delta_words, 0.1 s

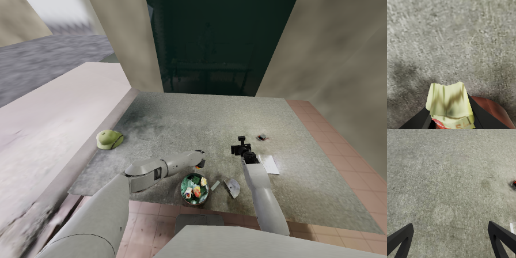R 343 734 428, 8 63 77, 99 -15 2, 89. L 39 950 355, 0 100 0, 94 0 -35, 29. Base. Camera 1028, 0 77 63, 100 0 0

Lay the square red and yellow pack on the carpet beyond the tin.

R right 0 open 1 L left 1 down 19 away 14 tipnear 1 ccw 1 close 29 B500500500
